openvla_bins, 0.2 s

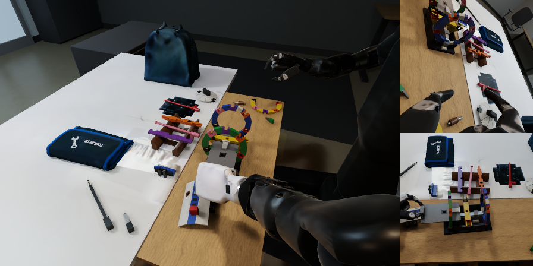R 269 -224 886, -79 62 -4, -61 -78 -11, 41, tips 9 87 177, 9 148 190, -6 89 119, -24 94 123, -44 99 121. L 50 93 628, 22 2 98, -96 -17 22, 30, tips -14 100 176, -12 153 179, 3 103 116, 23 104 115, 41 111 118. Camera 570, 0 -77 -63

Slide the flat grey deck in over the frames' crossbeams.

128 128 128 128 128 128 138 128 128 128 128 128 128 128 128 128 128 128 128 128 128 128 129 126 130 128 128 128 0 128 128 128 128 128 128 128 128 128 128 128 128 128 128 128
